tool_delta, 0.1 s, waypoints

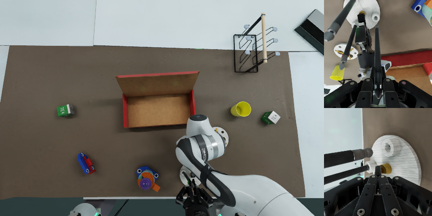R 176 848 -213, 4 61 -79, -3 79 61, 0. L 129 657 -193, 3 85 52, -99 -3 11, 13. Camera 882, 2 99 15, 100 -2 0

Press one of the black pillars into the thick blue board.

R498508505498500500501 L465521469503503498487
